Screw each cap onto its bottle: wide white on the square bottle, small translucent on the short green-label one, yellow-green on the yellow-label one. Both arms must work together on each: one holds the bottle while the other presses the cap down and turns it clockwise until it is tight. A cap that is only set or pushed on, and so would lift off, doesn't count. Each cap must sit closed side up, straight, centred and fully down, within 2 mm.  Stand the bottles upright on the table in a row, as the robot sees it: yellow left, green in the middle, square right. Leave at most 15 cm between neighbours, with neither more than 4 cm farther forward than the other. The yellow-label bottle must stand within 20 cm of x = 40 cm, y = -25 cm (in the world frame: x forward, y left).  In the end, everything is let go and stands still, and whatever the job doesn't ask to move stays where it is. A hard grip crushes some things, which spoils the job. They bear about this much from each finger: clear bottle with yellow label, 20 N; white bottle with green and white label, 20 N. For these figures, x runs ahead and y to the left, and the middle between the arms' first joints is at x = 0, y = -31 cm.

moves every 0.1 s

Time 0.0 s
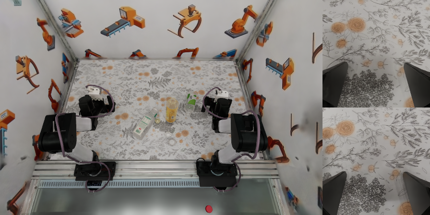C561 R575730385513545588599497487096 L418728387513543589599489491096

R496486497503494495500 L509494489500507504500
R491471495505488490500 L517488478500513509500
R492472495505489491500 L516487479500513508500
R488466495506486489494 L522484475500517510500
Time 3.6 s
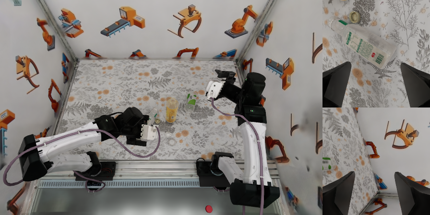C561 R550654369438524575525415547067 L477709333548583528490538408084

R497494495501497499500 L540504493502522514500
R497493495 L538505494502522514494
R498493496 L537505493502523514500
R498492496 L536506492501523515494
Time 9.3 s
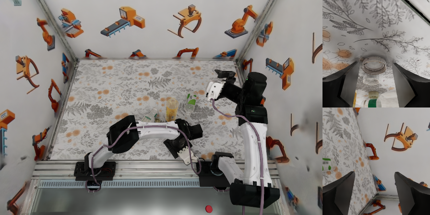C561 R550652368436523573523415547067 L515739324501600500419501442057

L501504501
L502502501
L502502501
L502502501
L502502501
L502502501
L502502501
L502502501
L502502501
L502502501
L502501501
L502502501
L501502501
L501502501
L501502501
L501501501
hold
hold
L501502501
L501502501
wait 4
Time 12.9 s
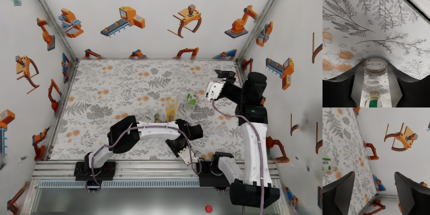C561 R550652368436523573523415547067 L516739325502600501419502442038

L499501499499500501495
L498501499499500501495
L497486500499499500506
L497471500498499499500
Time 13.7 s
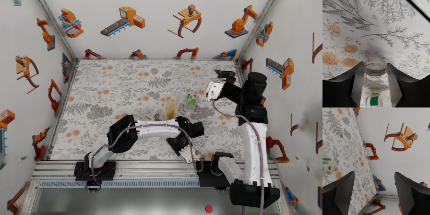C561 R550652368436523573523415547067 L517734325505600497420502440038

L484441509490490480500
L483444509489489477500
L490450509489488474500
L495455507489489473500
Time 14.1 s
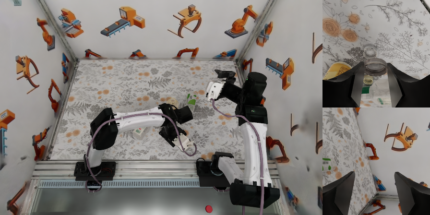C561 R550652368436523573523415547067 L510722329522597489428508431038

L497456506489489472500
L498455507489488471500
L499452507489488470500
L499451507489488470500
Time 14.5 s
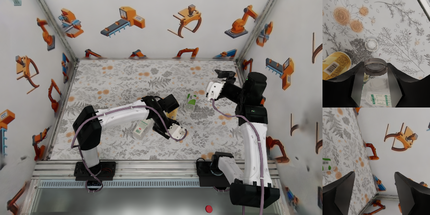C561 R550652368436523573523415547067 L507714333543589483440513421038

L499450507490489470500
R488507494505494500500 L499450506490489470500
R476513488510488499500 L499450506490489470500
R477514489510489500500 L502457503493493475500
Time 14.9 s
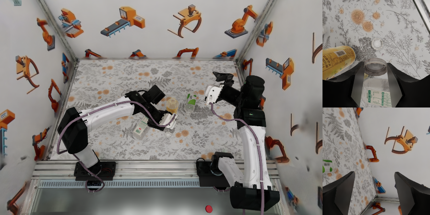C561 R547655366433521571521413545067 L504706337563576481455515412038

R471514488513486499500 L502456503494493475500
R468511489517484499500 L500455503493492474500
R474510491514486499500 L499459502495493478500
R472509490516485499500 L498454505495493476500
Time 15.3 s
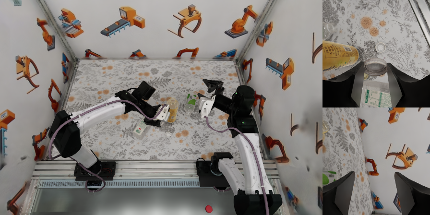C561 R539661362424515563514409539067 L503701339575563482466514407038

R469508488519484499500 L499451506495493474500
R473509489515486499500 L497458503496494478500
R471509487516486500500 L496455505496493476500
R469507487519485500500 L497451504495493474500
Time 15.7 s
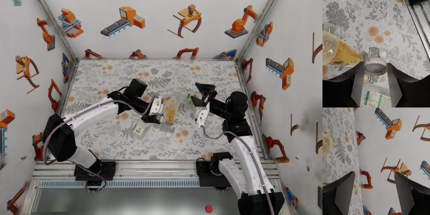C561 R530665358416509554508405529067 L501695342585550485476511403038

R474509488516487500500 L496456503497494478500
R473510487517486500505 L496452505497494476500
R471508485519485500505 L496449505497493474500
R475509488515488500500 L495455503498495478500
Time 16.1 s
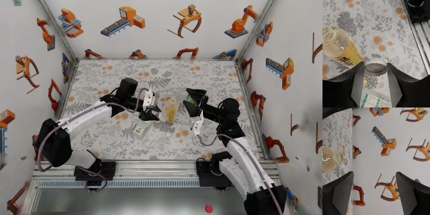C561 R522669353409503541504401516072 L499690345593535490488505401038

R473511485516486500500 L494450505499494477500
R471513486518486500500 L494446505499493475500
R476515487514488499500 L492453502500495478500
R476513487513488500500 L492451503500495478500
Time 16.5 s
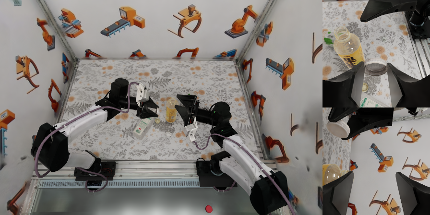C561 R513674350404500528501400506072 L498684348598520497497498400038

R478507489513489500500 L493450503502495478500
R477508488513489500500 L491452502502494479500
R483507489510491500500 L492455499504496483500
R487508493506493500500 L494458497506498487500
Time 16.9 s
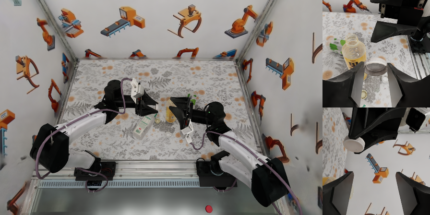C561 R507675348402499519501400497072 L497679351600508503503492400038

R488505494504494501500 L494464495508500490500
R486506494502494500500 L494470494508500492500
R488505495502495500500 L494473494508500493500
R489502496502495500500 L494475493507500494500
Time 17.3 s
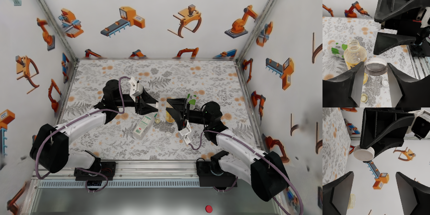C561 R503677347401499514500400497072 L497677351600505503503493400038

R490500497502496501500 L493476493507500494500
R489498497502496501500 L493477493507500494500
R490495498503496501500 L493477493508500494500
R493493499503497501500 L493477493508500494500
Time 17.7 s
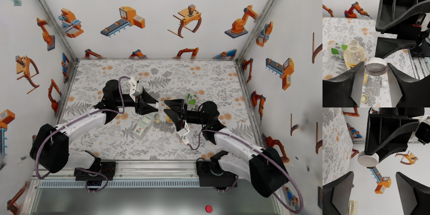C561 R501679346401500511499400498072 L497677351600504503503492400038

R496493500503498501500 L493477493508500494500
R497495499503498501500 L493477494507500495500
R497497499 L493477494507500495500
R497497499 L493478494507500495500
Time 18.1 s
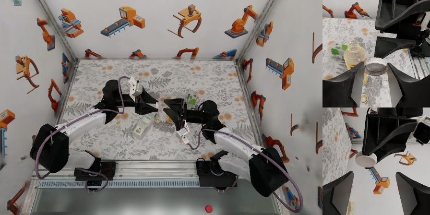C561 R501678347401500510500400497072 L497677351600504503503493400038

R497497499 L493478494507500495500
R497497499 L493478494507500495500
R497497499 L494478493507500495500
R497497499 L494478494507500495500
R498497499 L495480494507500495500
R499497499 L495484495506500496500
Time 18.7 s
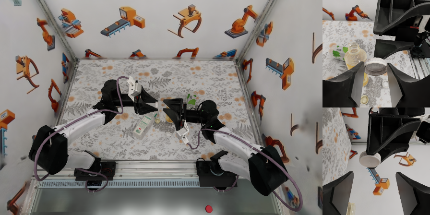C561 R500678346400500509500400496072 L497675350600503503503494400038

R499497499 L495485495505500496500
R500498500 L495485495505500496500
L495485495505500496500
L495485495505500497500
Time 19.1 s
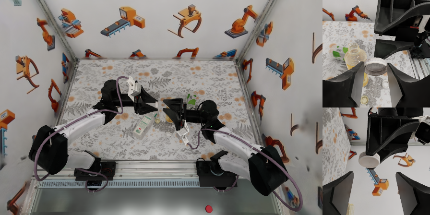C561 R500677346400500509500400496072 L496675350600502503503495400038

L495486495505499497500
L496486495505499497500
L496486496505499497500
L496487496505499497500
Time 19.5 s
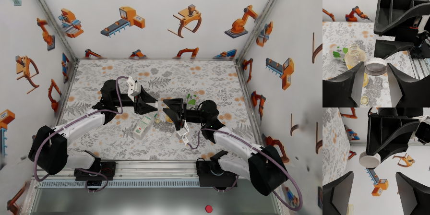C561 R500677346400499509500400495072 L496674350600502503503495400038

L496487496505499497500
L496487496505499497500
L496487496504499497500
L496487496504499497500
L496488497504499497500
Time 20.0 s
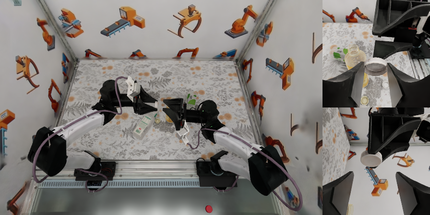C561 R500677346400499509500400495072 L496673350600501503503496400038

L497491498503499498500
L497492498503500498500
L497491498503500498500
R493503500498498500500 L499496499502500499500
R488504500497497499500 L500499500500500500500
R488504500497497499500 L500499500
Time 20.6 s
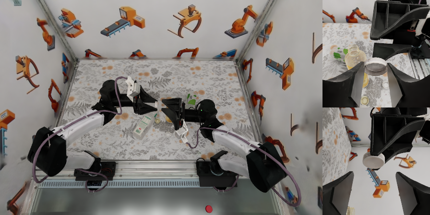C561 R498678347400500507500400496072 L496673350600501503503496400038

R489502498498497499500
R491501499498497499500
R490502500498497499500
R492503499
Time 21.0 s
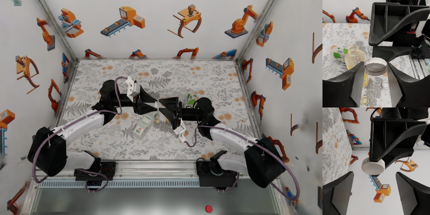C561 R495678347400501504499400497072 L496673350600501503503496400038

R492503498498498499500
R492502498499497499500
R491501499499497499500
R493501499
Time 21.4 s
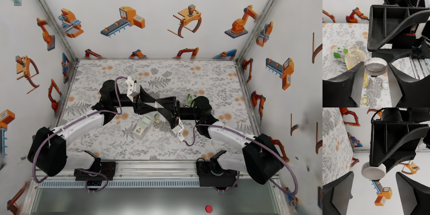C561 R493678347400501502499400498072 L496673350600501503503496400038

R496502498
R498503498
R499504498
R499504498
R499503498
R499503498
R499503498
R499503498
R499503498
R499503498
R499503498
R499503499
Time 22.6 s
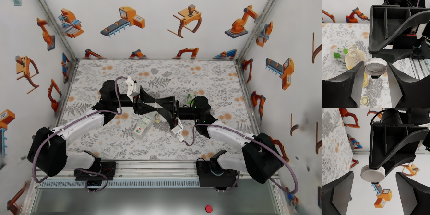C561 R492678346400501500499400498072 L496673350600501503503496400038

R500503500
R500503500
R500503500
R500503500
R500503500
R500503500
R500503500
R500503500
R500503500
R500503501
R501503501
R501502501
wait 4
R501501500499501500495
R500501500500501500495
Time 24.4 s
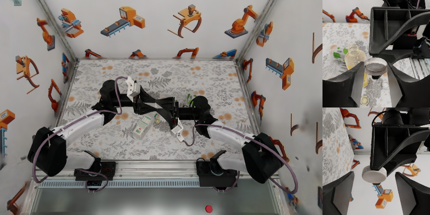C561 R492678346400502500498400499069 L496673350600502503503496400038

R501501500500501500489
R501500501500501500489
R501500501500501500489
R500500500500501500489
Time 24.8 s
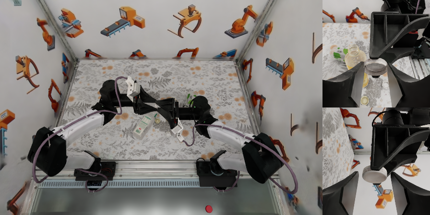C561 R492678346400502500498400499052 L496673350600501503503496400038

R501500500500501500489
R501500501500501500489
R501500501500501500489
R501500501500501500489
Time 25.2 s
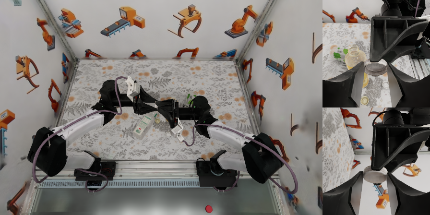C561 R492679346400502500498400499039 L496673350600501503503496400038

R501499500500501500489
R500499501500501500495
R501499500500501500495
R501499501500501500495
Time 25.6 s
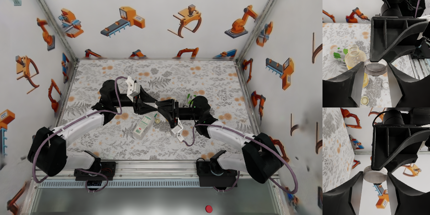C561 R492679346400502500498400499039 L496673350600501503503496400038

R501499501500501500505
R501499501
R501500501
R501499501
R500499500
R500499500
R500500500
R501500501
R501499501 L500500500500500500523
L500500500500500500523
R500499500 L500500500500500500513
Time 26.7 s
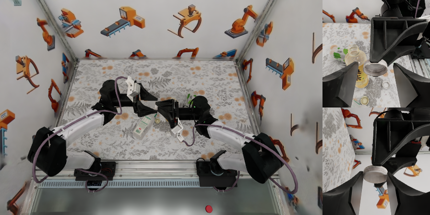C561 R492679346400503500497400500039 L496673350600501503503496400060

R500498501
R501498501
R500498500
R500498500 L488501500500499501510
R501498501 L476502500499499502510
R511496501500502500500 L472506499496497506508
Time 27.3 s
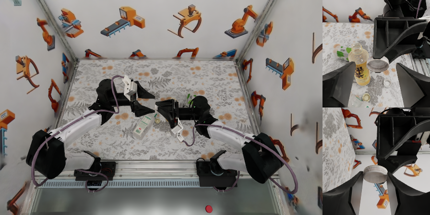C561 R492679346400503500497400500039 L492671351600502506506497400071

R521493502500504498500 L475514496494497510500
R525487502498507495500 L485523493490496515500
R526483502496510493500 L489527494488494519500
R520481504492513489500 L491531497486491522500
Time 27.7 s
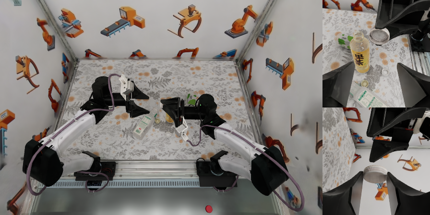C561 R498673346400506506494400501039 L487673351598514511512491401073

R518483509488517486500 L492534497485488523500
R518488512486521483500 L492536496485488524506
R519493513484522481500 L492536495485488525506
R520496511484523480500 L490533497486488525505
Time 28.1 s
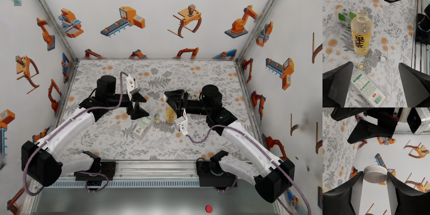C561 R502662349404519522483402511039 L485679350592535519526483405079

R522495511484524480500 L490533498486488525500
R523496511484524480500 L490538499485488526500
R524498512484524480500 L490541499484487526500
R523501513483524481500 L490540498484487526500
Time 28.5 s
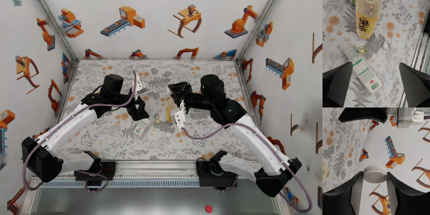C561 R507654352415537537471408526039 L483685350580555524540481410080

R521502512484523481500 L489537497484486526500
R511513513485518483500 L489534497484486525506
R502522514486513485500 L488534497484486525506
R502524510489509489500 L487534496484485525505
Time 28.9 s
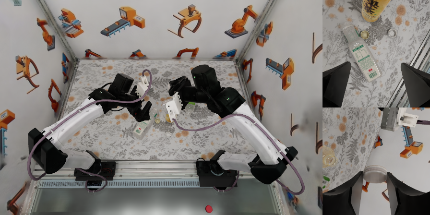C561 R507655355428555542461418541039 L482691350563573525555481418086

R503516506493507494500 L487534495484485526500
R505504502497505498500 L487534494484486526500
R503497501500504501500 L487533494484486526500
R501495501501503501500 L485533493484486526500
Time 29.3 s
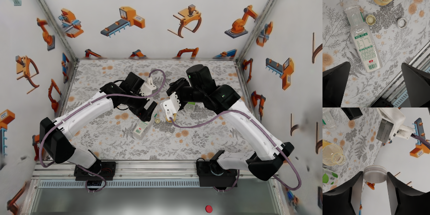C561 R508659356432560541458422546039 L480697350543587522568484428088

R501495502501503501500 L485532492484486526500
R501495502 L484531491484486526506
R501495502500502502500 L484531490484486527506
R500495502500502502500 L483532489484487526505
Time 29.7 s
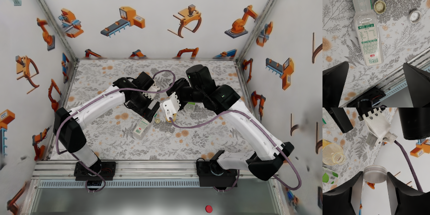C561 R509659356432561541458422546039 L478704351523596515579490439094

R500494502501502502500 L483534488485488526500
R500495501 L484533488488491521500
R500495502501502502500 L486530488490494516500
R500495502501502502500 L488525489493496512500
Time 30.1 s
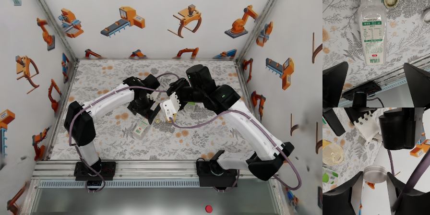C561 R509659356432561541458422546039 L477709350510599509585496447095

R500495502501502502500 L490524490493497511500
R500495502500502502500 L490527489493498511500
R500495502501502502500 L490529489493499511500
R500495502 L490529489493499510500
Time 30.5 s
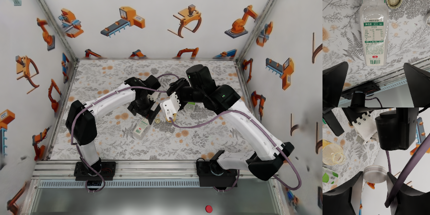C561 R509659356432561541458422546039 L476711350507599508586498449095

R500495502 L490529489493500510500
R500495502 L491527490494500509500
R500495502 L491525490494500509500
R500495502 L492522491495500508500
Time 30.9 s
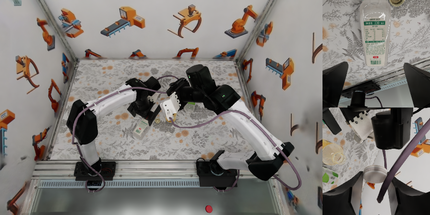C561 R509659356432561541458422546039 L476713350506600506586499449095

R500495502 L492521491495500508500
R500495502 L492521491495500508500
R499495501 L492521491495500508500
R499495501 L492521491495500507500
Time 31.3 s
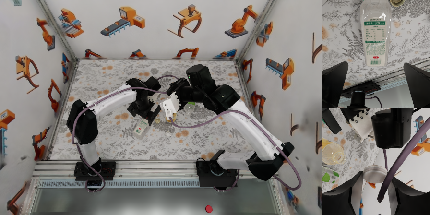C561 R509659356433561542459422547039 L475714350505600506586499449095

R499495501 L492521491495500507500
R499495501 L494518492495500506500
R499495501 L496513494497500505500
R499495501 L496512495497500505500
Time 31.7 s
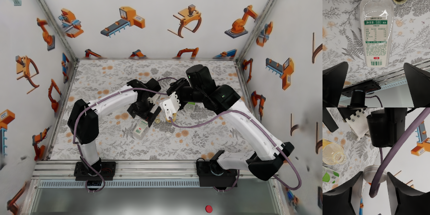C561 R509659356433561542459422547039 L475716349503600505586500449095

R499495501 L496512495497501505500
R499495501 L496512495497501505500
R499495501 L496511495497501504500
R499496501 L496511495497500504500
R499496501 L496511495497500504500
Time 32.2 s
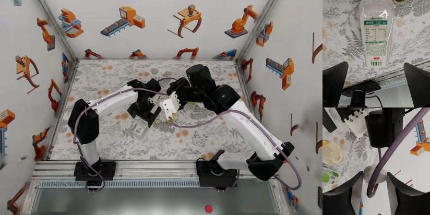C561 R509658356432560542460421547039 L475716349503600505586500449095

R500497500 L496511495497500504500
R500498500 L496511495497501504500
R500498500 L496511495497500504500
R500498500 L496510495497500504500
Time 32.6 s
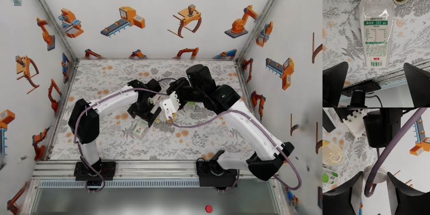C561 R509658356432560543460421547039 L475716349502600504586500449095

R500498500 L496509495498500504500
R500498500 L496508495498501504500
L496508496498501503500
L496508496498501503500
R500498500 L496508496498500503500
L496508496498500503500
L496508496498500503500
L496508496498500503500
L496507496498500503500
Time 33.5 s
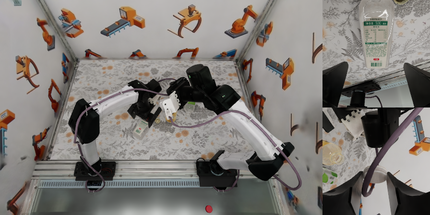C561 R508658356432559543460421546039 L475717349502600504586501449095

L496507496498500503500
L497506497498501503500
L497506497498501503500
L497506497498501503500
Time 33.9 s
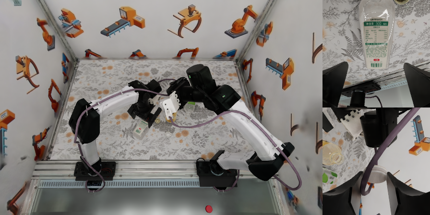C561 R509657356432559543460421546039 L475717348501600504586501449095

L497505497498501502500
L498504497
L498504497
L499518497498501502495
L500529497498501502495
L500530496
